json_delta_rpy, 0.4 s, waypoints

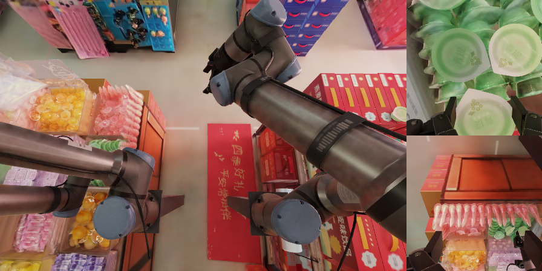R 469 3 467, 0 50 -87, -100 -1 0, 87. L 184 557 104, 0 0 -100, 97 -25 0, 61. Camera 74 -6 1017, 32 2 -95, 2 -100 -2

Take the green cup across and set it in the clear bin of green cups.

{"right": {"position": {"x": 66.1, "y": -99.2, "z": -17.9}, "rotation": {"roll": -3.2, "pitch": 0.9, "yaw": -21.4}}, "left": {"position": {"x": -1.0, "y": -1.0, "z": -0.8}, "rotation": {"roll": -0.1, "pitch": 0.2, "yaw": -0.1}, "grip": 0.52}}
